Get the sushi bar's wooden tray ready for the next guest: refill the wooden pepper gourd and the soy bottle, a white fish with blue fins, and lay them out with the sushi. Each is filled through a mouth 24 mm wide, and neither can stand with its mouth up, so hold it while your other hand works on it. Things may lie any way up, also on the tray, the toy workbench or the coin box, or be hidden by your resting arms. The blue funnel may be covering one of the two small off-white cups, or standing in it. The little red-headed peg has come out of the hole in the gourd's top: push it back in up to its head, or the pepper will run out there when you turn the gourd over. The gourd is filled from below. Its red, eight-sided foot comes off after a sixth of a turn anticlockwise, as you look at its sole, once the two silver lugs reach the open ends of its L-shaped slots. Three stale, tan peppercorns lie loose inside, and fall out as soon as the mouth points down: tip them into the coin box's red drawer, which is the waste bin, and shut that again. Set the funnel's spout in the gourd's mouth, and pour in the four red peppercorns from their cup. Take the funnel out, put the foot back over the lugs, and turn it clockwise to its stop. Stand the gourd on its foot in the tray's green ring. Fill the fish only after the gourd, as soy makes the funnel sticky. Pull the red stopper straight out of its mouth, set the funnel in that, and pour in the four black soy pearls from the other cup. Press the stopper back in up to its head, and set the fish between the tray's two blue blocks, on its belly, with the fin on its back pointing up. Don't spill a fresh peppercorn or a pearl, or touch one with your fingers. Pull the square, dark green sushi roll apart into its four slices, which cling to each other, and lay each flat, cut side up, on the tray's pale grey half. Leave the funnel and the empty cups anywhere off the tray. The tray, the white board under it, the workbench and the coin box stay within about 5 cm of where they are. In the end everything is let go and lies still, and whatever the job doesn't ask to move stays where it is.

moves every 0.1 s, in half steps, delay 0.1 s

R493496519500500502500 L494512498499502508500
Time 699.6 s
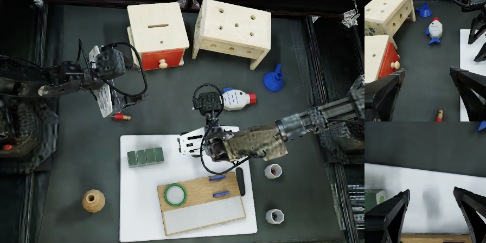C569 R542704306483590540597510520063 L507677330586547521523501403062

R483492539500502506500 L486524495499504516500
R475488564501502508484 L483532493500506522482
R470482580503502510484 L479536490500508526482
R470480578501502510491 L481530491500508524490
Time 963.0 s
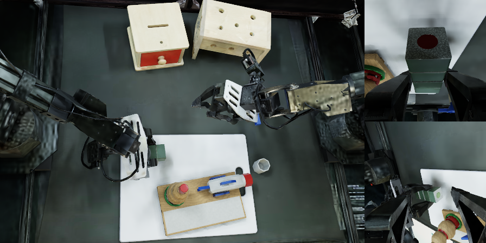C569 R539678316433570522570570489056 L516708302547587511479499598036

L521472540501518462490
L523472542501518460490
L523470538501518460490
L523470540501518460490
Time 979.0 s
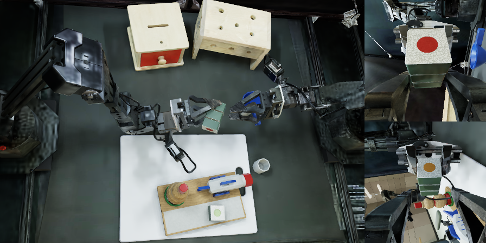C569 R558680315403524493524597504056 L556682325596478517522597502036

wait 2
R490502497500502500500
R480502494502506498500
R471504490502508498500
R469508490500508498500
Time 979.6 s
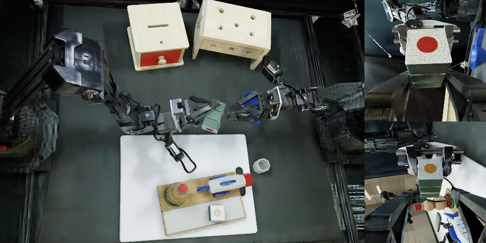C569 R556681315403524495524597505056 L556682325596478517522597502036

R471510492500506498500
R478508498
R482504499
R482504501
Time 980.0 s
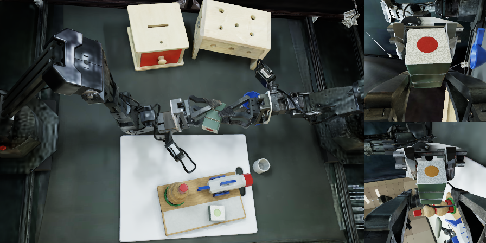C569 R551682313403525498525597505056 L556682325596478517522597502036

R482502499
R484504499
R486502499
R488502499
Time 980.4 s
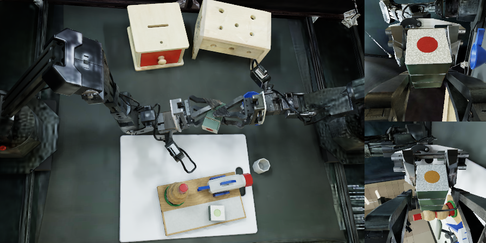C569 R548683313403525498525597504056 L556682325596478517522597502036

R492500499
R496498500
hold
hold
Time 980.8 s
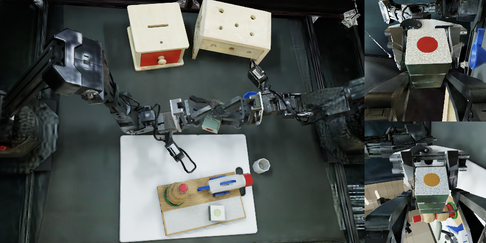C569 R547683313403526498525597505056 L556682325596478517522597502036

R498496498
hold
R500498498500500500470
R500498500500502500470
R500500500500500500482
R500498500500500500490
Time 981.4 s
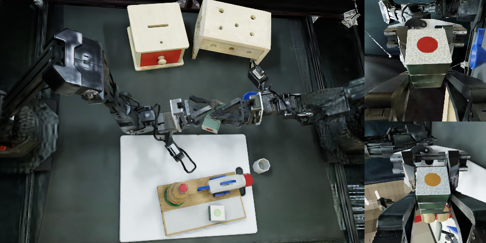C569 R547683313403525499525597505036 L556682325596478517522597502036

R500498500500500500490
R500498500500500500490
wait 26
R498498498
R496502494
R495502486
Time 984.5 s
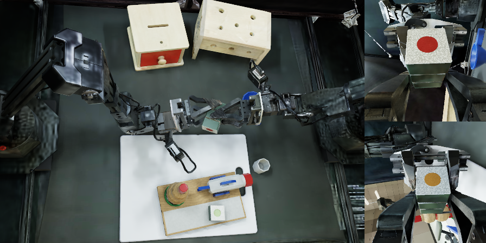C569 R547683313403526499526597505036 L556682325596478517522597502036

R494504479
R502504472
R507500464
R525496458 L500500504
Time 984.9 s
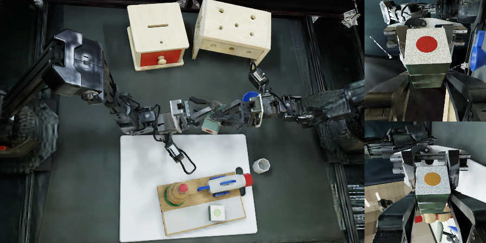C569 R547683312403525500525597504036 L556682324596477516523597502036

R542494453 L499502510
R548498453500494498490 L499504514
R546500455502492498490 L495510518
R535506463502492496490 L478500520492490501490
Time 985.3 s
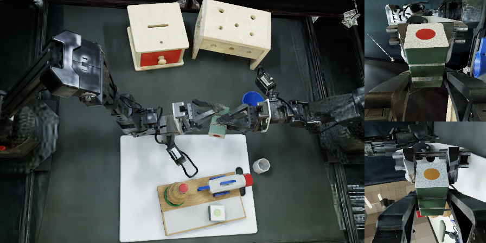C569 R550681308403524502524597502036 L557680321596476514524597502036

R524508470502492496490 L465484515486484501490
R511514491 L451458490476486496490
R508516501 L446446472470488494490
R508516501 L454456466474492494490
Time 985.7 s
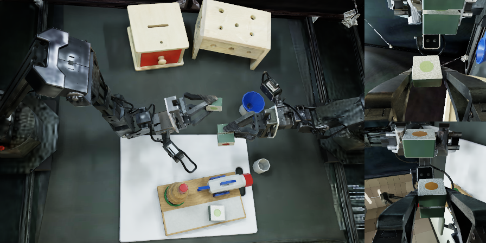C569 R553680304403524499524597503036 L551676325594477526525597495036

R508516501 L454458466471494492490
R506512500 L451456464467494491490
R502508500 L463468465474498494490
R502506498 L469472458471500492490
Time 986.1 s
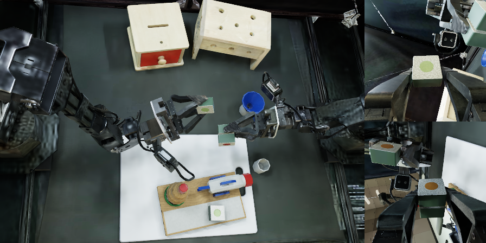C569 R554681304403525499525597504036 L543667319591478535530593480036

R502506498 L467470455465500491490
R500504500 L468470439459504489490
L471470432457506489490
L479478428457508491490
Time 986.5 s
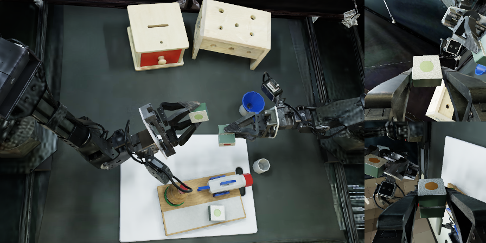C569 R554681304403526499525597504036 L538661311589480541536585462036

L488478425457508491490
L494482421456510493490
L498486416456510493490
L505494412456510495490
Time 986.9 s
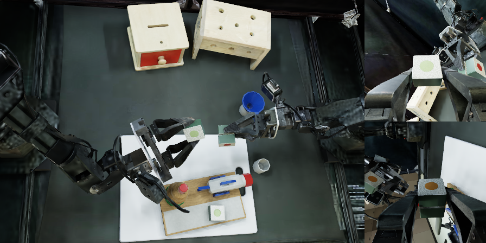C569 R554681304403526499526597504036 L535657299590487542539570440036

L509500406458512497490
L509502432472510500490
L513510431474508502490
L518516423472508502490
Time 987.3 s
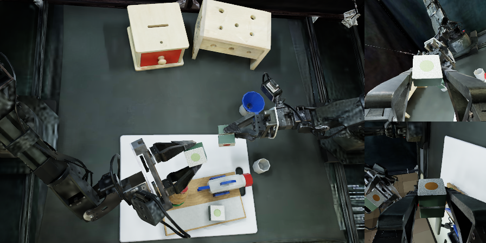C569 R554682304403526499526596505036 L536656286591495541537554424036

L518516425476508502490
L518524421476510504490
L522530419472508504490
L524532422476508504490
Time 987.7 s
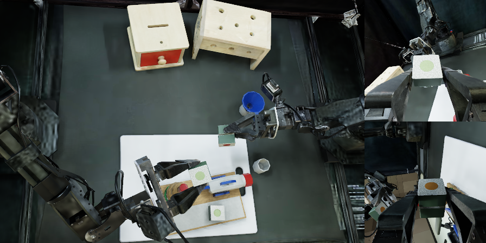C569 R554682304403526499526596505036 L538659275592503539535540415036

L524540422475508506490
L526548422473508508490
L526550422475508508490
L525558430475506510490
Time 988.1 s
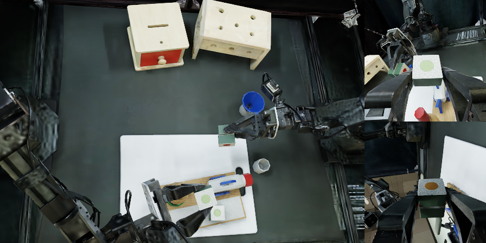C569 R554682304403526499526596504036 L542665264592513536531526409036

L525568438475504510490
L524568444475504510490
L519572455477504512490
L515580467477502514490
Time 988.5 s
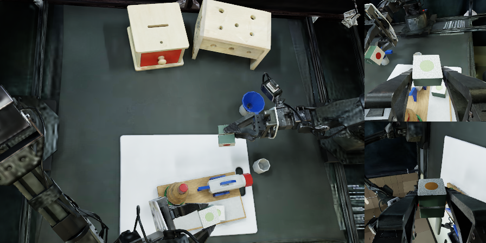C569 R554682304403526499526596504036 L546676255591525532530513405036

L514574477479502514490
L511576493479498514490
L507578509479496516490
L505572512481494515490
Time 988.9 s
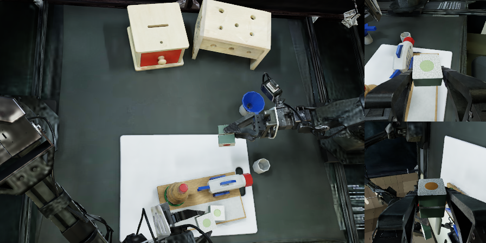C569 R554682304403526499526596504036 L547689253588538528530501405036

L501550508489498511490
L497548508495498508490
L497546508497500508490
L497548508497500508490
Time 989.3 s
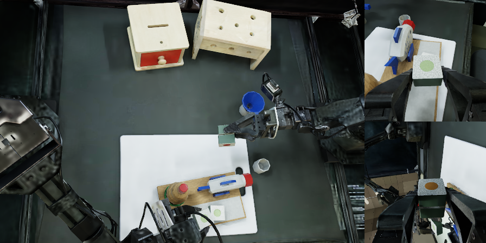C569 R554682304403526499526596504036 L547697255584546527533494406036

L497540508498500506490
L497536508
L498530504500500504490
L500528502
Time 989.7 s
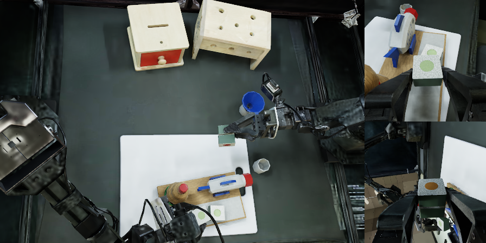C569 R554682304403526499526596504036 L546702256583549527535492407036

L500526498
L500526498
L500526498
L500520500
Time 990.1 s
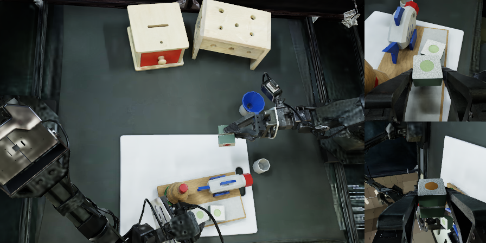C569 R554682304403526499526596504036 L546705257582550527536491407036

L500514500
L500512498506504500490
L502512498
L502510498
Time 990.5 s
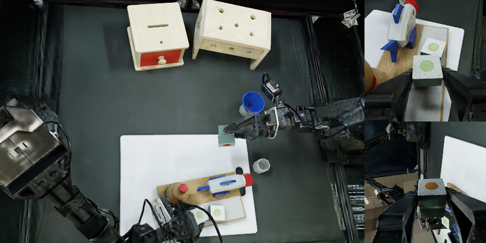C569 R554682304403526499526596504036 L546706257582550527536492407036

L500508500
L500504498
L498504498
hold
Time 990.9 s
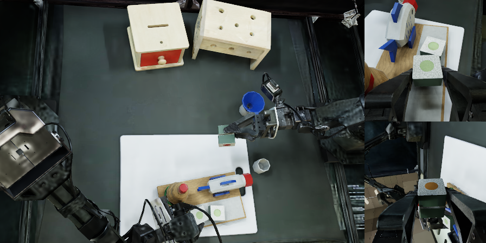C569 R554682304403526499526596504036 L546707257582550527535493407036

L498504498
hold
hold
hold
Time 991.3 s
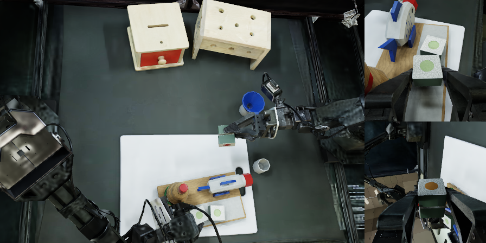C569 R554681304403526499526596504036 L546708257582550527535494406036

hold
R494498502494502504490 L502508500503498488490
R488492503488502505490 L502518502508496477490
R475488508477504508490 L500520498507498481490
R467486516471504510490 L498522498507500492490
R463484517467504512490 L500510500
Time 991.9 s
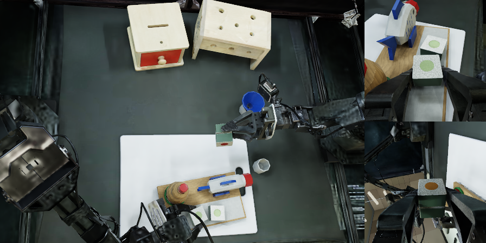C569 R551680304403522497522597494036 L547710257586541530536493407036

R462482519467506514490 L498506500
R463482515467504514490
R461482515467504514490
R469484514473504512490
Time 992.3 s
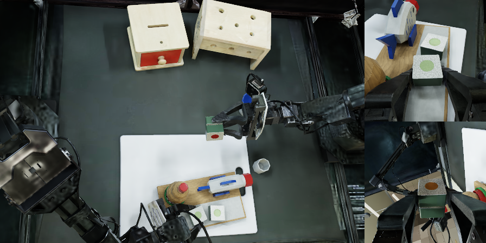C569 R545676306401514497515595471036 L547711257586540530536494407036

R477488512479504508490
R487492507488502505490 L500502500500498500514
R494496506 L498502500500500500511
R498498504 L500502500498500500507
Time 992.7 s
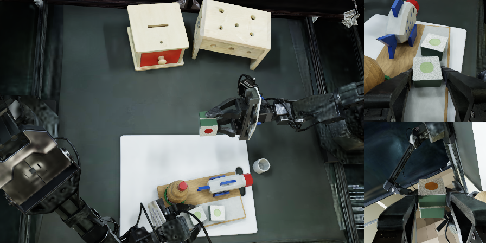C569 R541674308400509497510591460036 L547711257587540530535494407042

hold
L500502504
R500500504 L502500504
hold
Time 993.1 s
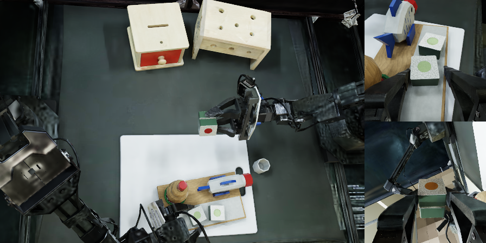C569 R541674308400509497510591460036 L547711256587540530535493407046

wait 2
L502500504
L482494497
L465488489
L452480478
L446474476
L445460480506502498500
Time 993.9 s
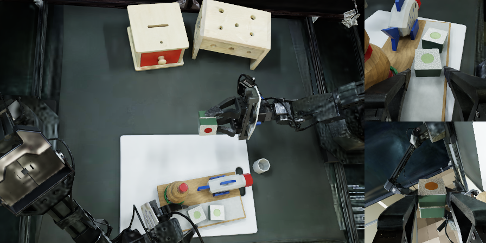C569 R541674308400509497509591460036 L542711256586541531537494407045

L445448484514506495500
L441438489521508494511
L434434495523510494511
L432432497525510494506
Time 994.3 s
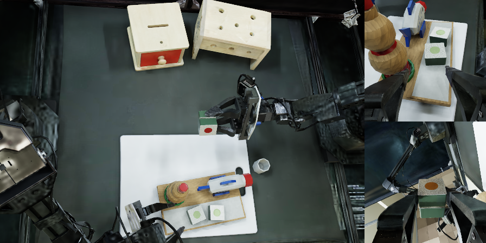C569 R541674308400509497509591460036 L532705256586538534536502407053

L432432501525510492500
L430434501525510492500
L430434501525510492500
L432434501525510490500
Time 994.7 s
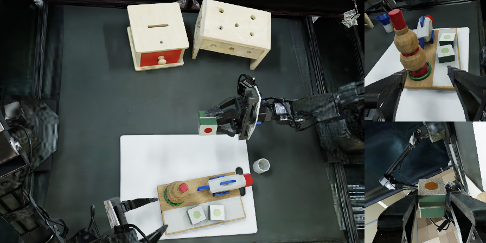C569 R541674308400509497509591460036 L521695258589530535532516407056

L432434501525510490500
L434436503525510490500
L436434503525510490500
L435432505525510490500
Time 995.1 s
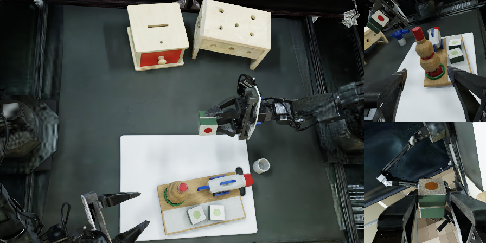C569 R541674308400509497509591460036 L510686261591520535529529409056

L437432507523508488500
L441430510525506488500
L445428512527506488500
L449432514525504488500
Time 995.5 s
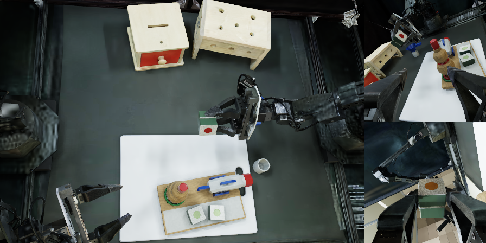C569 R541674308400509497509591460036 L500674263593509535528541413056

L470434526529498490500
L487434535535492493500
L521454544534490497500
L547474546532490500500
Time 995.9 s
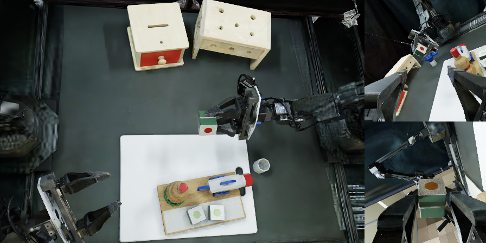C569 R541674308400509497509591460036 L496664270593499538532556424056

L547488538524492502500
L550498534522496506500
L554506532521498510500
L561512537521498512500
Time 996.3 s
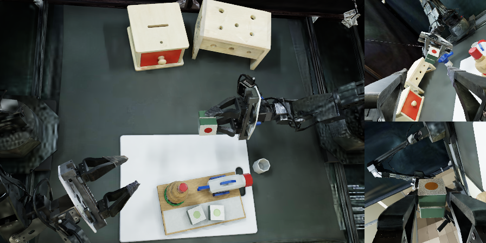C569 R541674308400509497509591460036 L505663279590495543534569436056

L563516539519500513500
L561522539519502515500
L559526537521504518500
L559528539519504519500
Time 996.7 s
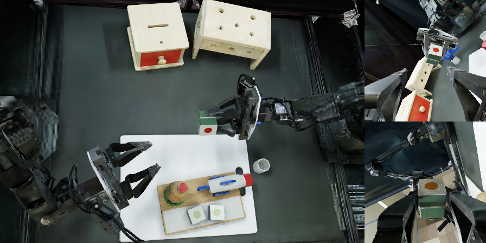C569 R541674308400509497509591460036 L516667288589499545529578444056

L557530538519506519500
L553528536517504519500
L537522521513504515500
L531516514509504511500
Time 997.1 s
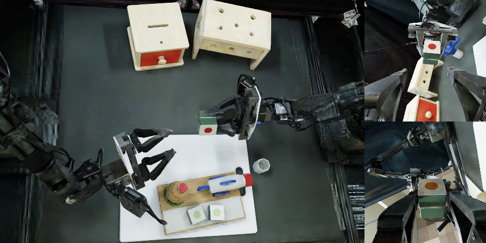C569 R541674308400509497509591460036 L524672298589506545519586452056

L531512508508506507500
L529510510506506506500
L527508508506504506500
L524506502506504504500
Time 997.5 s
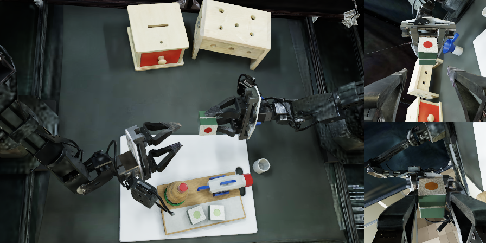C569 R541674308400509497509591460036 L528675302589510544513588455056

L520502500
L517500493
L517498493
L519496493
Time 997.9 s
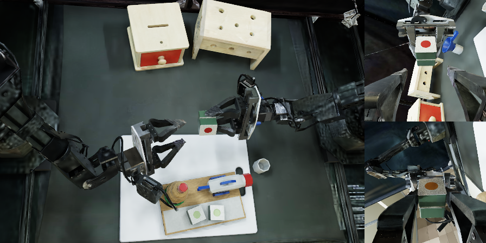C569 R541674308400509497509591460036 L531676304589511544511589457056

L523494494
L519498493
L515496491
L509496489
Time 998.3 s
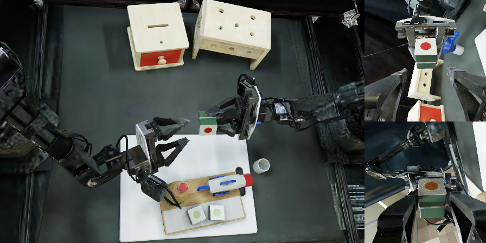C569 R541674308400509497510591460036 L533676305589511544510590457056

L509496487
L507496486
L507496488
L505496488
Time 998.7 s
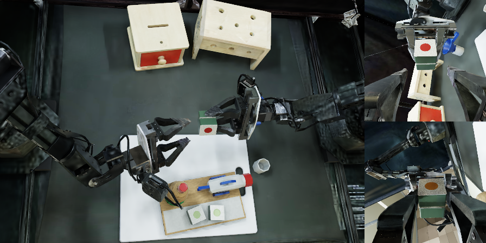C569 R541674308400509497510591460036 L533676305589511544510590457056

L502496494
L500500494
L500498494
L500498494
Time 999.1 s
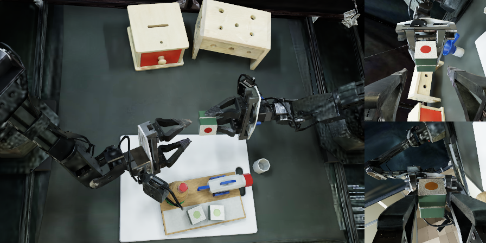C569 R541674308400509497510591460036 L534676304590510543511590457056

hold
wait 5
L506500504500508498500
L509498511500518494500
L510502525503526492500
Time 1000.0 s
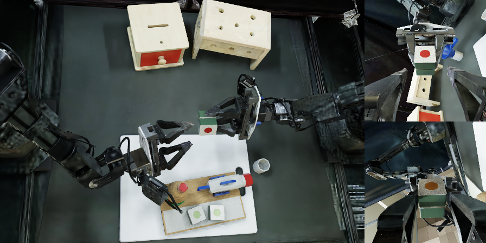C569 R541674308400509497509591460036 L535675302592509539510589456056

L510504533505532490500
L516502529505532490500
L520504526504528494500
L513508515504518498500
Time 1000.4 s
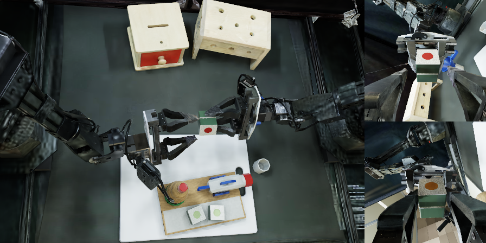C569 R541674308400509497509591460036 L538675306598502521508588454056

L511508511504508500500
L512510507
L515506509
L517502513
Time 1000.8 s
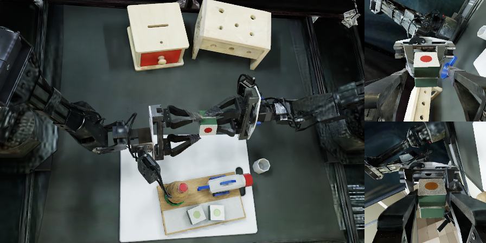C569 R541674308400509497509591460036 L541675306599501514506589455056

L515502511
L513504513
L513504513
L509502513
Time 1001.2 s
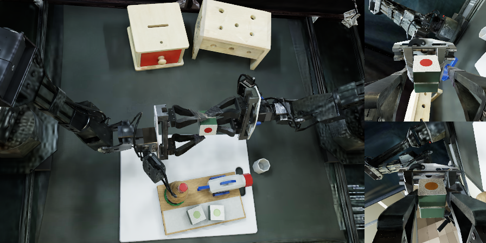C569 R541674308400509497509591460036 L544675306599501514506589455056

L505502512
L501504510
L501504512
L501502512
L501500510
L499502510
